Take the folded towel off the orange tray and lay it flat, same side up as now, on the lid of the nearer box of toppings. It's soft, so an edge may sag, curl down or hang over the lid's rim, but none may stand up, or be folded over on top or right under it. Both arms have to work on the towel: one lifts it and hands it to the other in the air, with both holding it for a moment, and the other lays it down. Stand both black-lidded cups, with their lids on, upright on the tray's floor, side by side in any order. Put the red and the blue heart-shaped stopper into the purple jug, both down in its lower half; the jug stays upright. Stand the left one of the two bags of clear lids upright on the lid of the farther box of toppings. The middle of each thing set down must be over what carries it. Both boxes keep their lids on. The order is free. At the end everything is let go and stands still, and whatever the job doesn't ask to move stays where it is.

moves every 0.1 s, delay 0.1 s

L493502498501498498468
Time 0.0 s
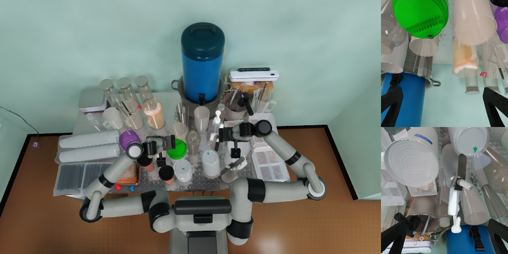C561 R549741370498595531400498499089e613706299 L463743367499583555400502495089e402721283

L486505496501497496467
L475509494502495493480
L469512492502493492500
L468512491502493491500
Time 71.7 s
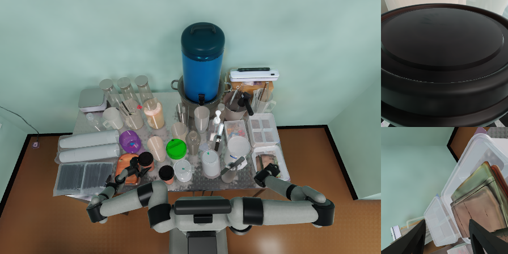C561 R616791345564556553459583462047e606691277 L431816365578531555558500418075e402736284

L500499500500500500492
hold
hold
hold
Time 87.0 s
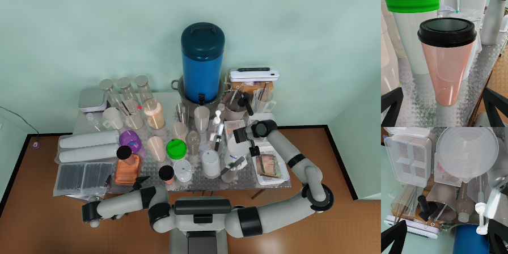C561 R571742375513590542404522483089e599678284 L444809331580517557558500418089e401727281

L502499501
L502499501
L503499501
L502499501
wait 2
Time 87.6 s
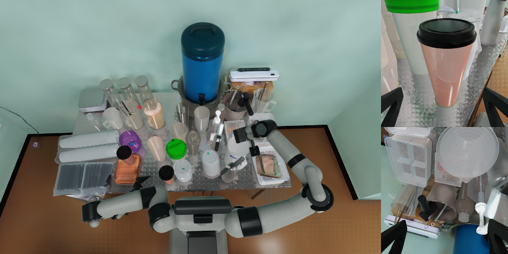C561 R571742375514590542404522483089e599678284 L444808331580517557558500418089e401727281

hold
L505501502
L509503504
L519505511
L525508517
L528505520
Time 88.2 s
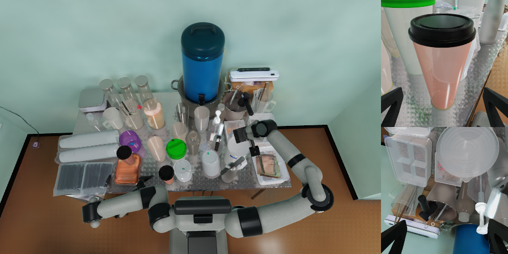C561 R571742375514590542404522483089e599678284 L448811332581519556557499418089e401728281

L525505518
L517503513
L513501512
L511502510
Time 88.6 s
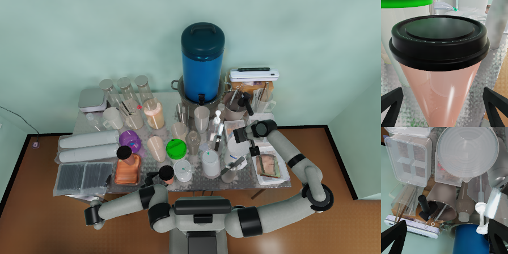C561 R571742375514590542404522483089e599678284 L458813339581518556557499418089e401734279

L512500511
L509501509
L507500508
L506500506
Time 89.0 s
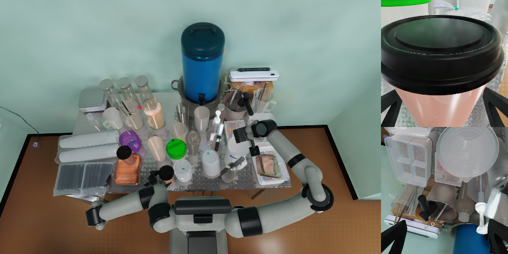C561 R571742375514590542404522483089e599678284 L463814342581518556557499418089e401736279

L506500506
L506500506
L506500507
L504499506
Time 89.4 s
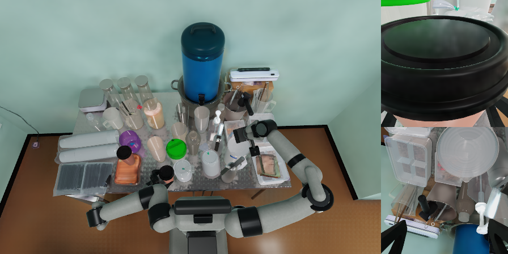C561 R571742375514590542404522483089e599678284 L465814343581518556557499418089e402738278

L501499504501499500492
L500499502501499500492
L499500502501499500485
L499500502500499500485
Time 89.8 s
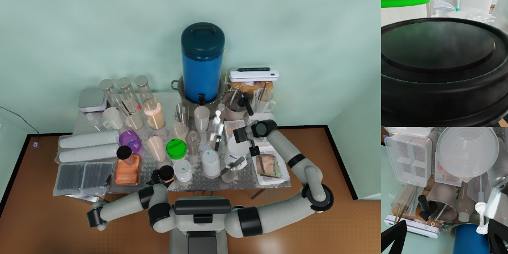C561 R571742375514590542404522483089e599678284 L466814344581517556557499418082e402739278

L499500502500499500485
L499500501500499500485
L499500501500499501492
L499500500500500500492
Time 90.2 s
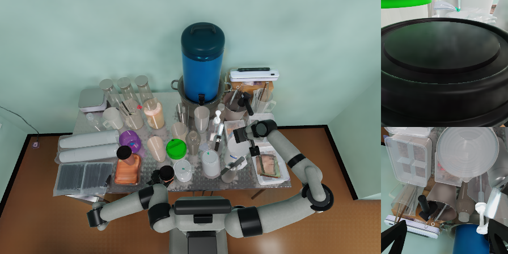C561 R571742375514590542404522483089e599678284 L466814345581517557558499418075e402739278

L500500499500501500492
hold
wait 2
R493501499499500501500 L499495500
R486501498499500502500 L498491500
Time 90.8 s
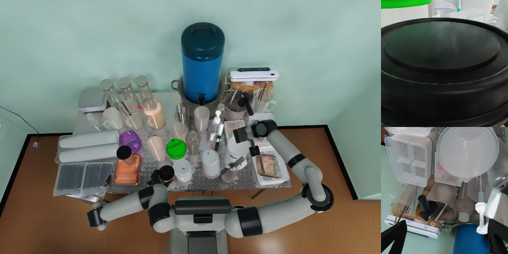C561 R570742375513590542404522484089e599678285 L466814345581517557558499418075e402738278

R474503496498500503500 L495484500
R467504495498500504500 L494478500
R467505495498499503500 L493480500
R467506494498500503500 L485486501
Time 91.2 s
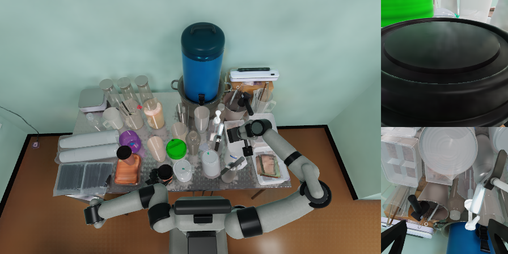C561 R560742375510591540403517484089e598677287 L464808345581518555556500417075e401732280

R465506494498500503500 L477491502
R462507493497499504500 L473494501
R463507492498500504500 L468498501
R464508492498500503500 L467499501
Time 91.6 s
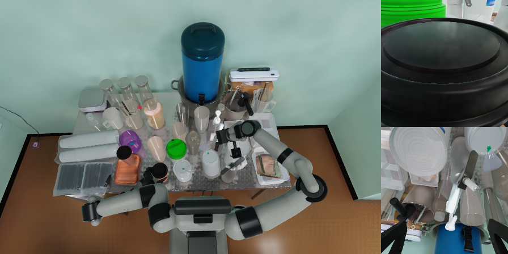C561 R546743372505592538402512484089e595676291 L456804345581516556557500418075e400727282

R464508491497500503500 L466500502
R464509491497500503500 L466499502
R465511489498499503500 L466500501500499500490
R466512488498499502500 L466500501
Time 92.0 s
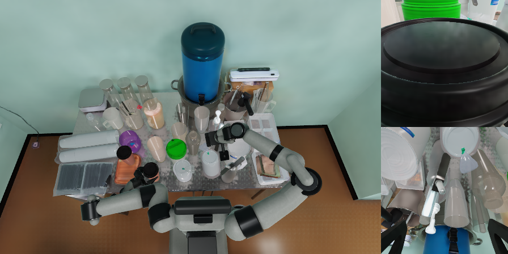C561 R532746369501594535401507484089e592675296 L443804346581517556557499418075e400725282

R467514487498499502500 L467500502500497501490
R467515486498498502500 L467500503500496501490
R468516484497498502500 L467501502500497500490
R469517484497499501500 L466502502500496500490
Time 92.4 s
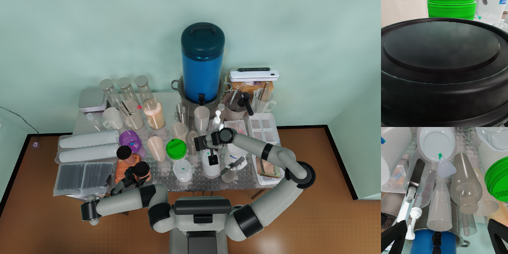C561 R520749366498594535402504483089e589675301 L431804347579517559560500420075e400725282

R470519483498499501500 L468502504501494500490
R470520482498498501500 L469502504501494500490
R472521482498498501500 L467502504500493500490
R473523483498498501500 L466502504500492500490
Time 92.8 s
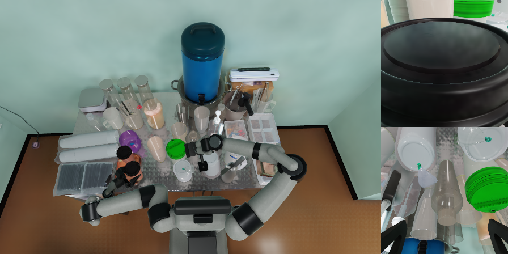C561 R507756359495594533402501482089e584676308 L416804349574517565566500425075e400727282

R475523483e490511522 L468503504500493500490
R478526484500498500500 L468504504500493500490
R480529484 L467505504499492500490
R483529485500498501500 L470505503499493500490
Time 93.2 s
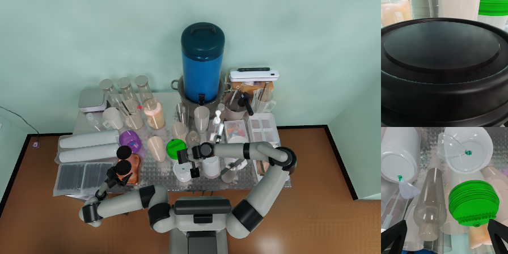C561 R497765353494595532402500481089e580680316 L403804351567517572573501432075e401730281

R485530487 L480508502499495500490
R488533488501498501500 L487511501499497500490
R488534486 L490513499
R489532488501499501500 L493513498
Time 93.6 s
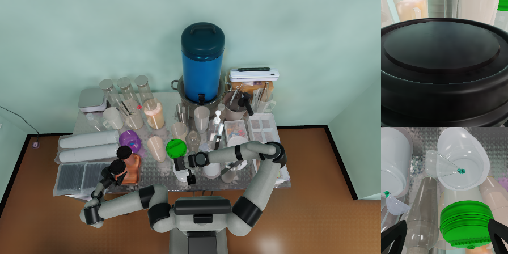C561 R493777349494594533402501480089e574685323 L394806353563517576577501436075e401734280

R491529490 L497512498
R494525491501499501500 L500511497
R494519495 L500510497
R495516495 L499509498
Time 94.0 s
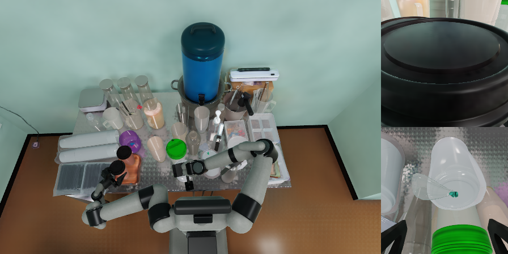C561 R490788345494594534402501479089e569690329 L393810353562517576577501437075e402738279

R496510497 L499506498
R497508497501499501500 L499505498
R497508498 L499505498
R498510497 L499505498
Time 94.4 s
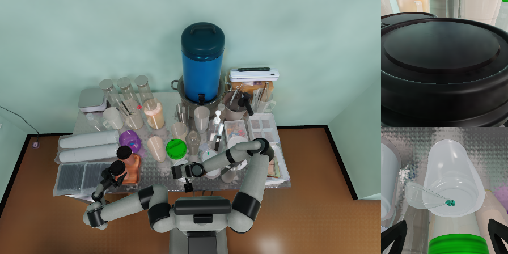C561 R489791344493593535402501479089e567693331 L393811353562517576577501437075e402740279

R498508498 L499505498
R498507498 L500505497
R498507498 L500505498
R498507498 L499505498
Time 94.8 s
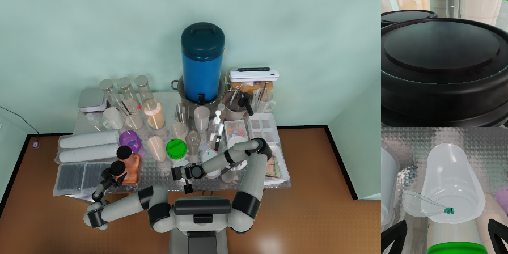C561 R489794343493593535402501479089e566695332 L393812353562517576577501437075e402741278

R499506498 L499504498
R499503498 L499503498499499500517
R498501500 L500502498499499500517
L500502498500499500513e499502495
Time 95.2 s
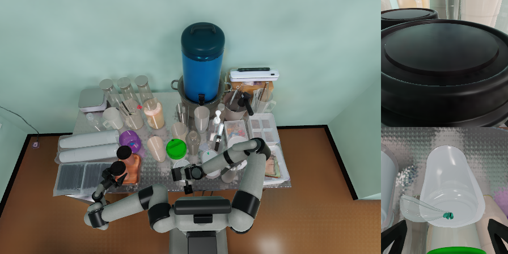C561 R488796343493593535402501479089e565696333 L393813353562517576577501437082e402742278

L499502499e499502495
L501504497
L501502498
L499498502
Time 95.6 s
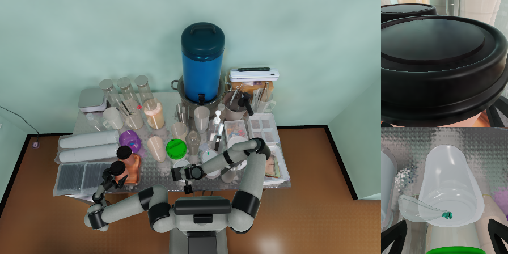C561 R488796343493593535402501478089e565696333 L393814351562517577578500437089e402743277

L499498502
hold
hold
hold
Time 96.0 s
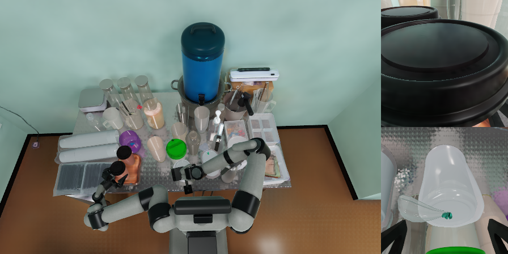C561 R488796343492593535402500478089e565696333 L393813352561517577578501438089e402742277

hold
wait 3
R499504503 L497500500
R498508507 L495500499
R495515513 L489499493
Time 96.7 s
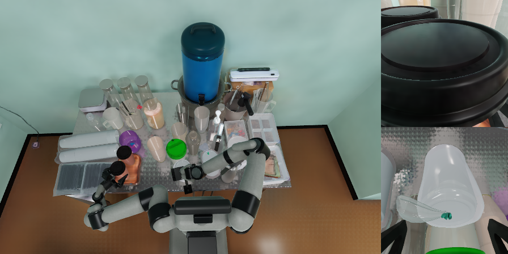C561 R488797344492593536402500478089e565697333 L393813352562517577578501438089e402743277

R493520515 L483500486
R495525509 L480500479
R497527500 L479498475
R499518496 L487499482498500501500
